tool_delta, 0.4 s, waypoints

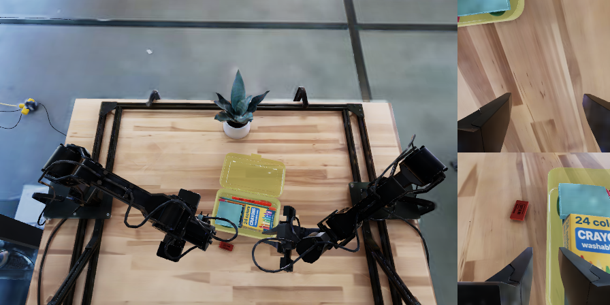R 124 978 170, -83 55 12, 14 -1 99, 19. L -121 926 192, 4 99 13, -30 14 -94, 55. Camera 1046, 1 91 42, 100 -1 0

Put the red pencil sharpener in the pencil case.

R500500500500500500499 L631509546500501500499
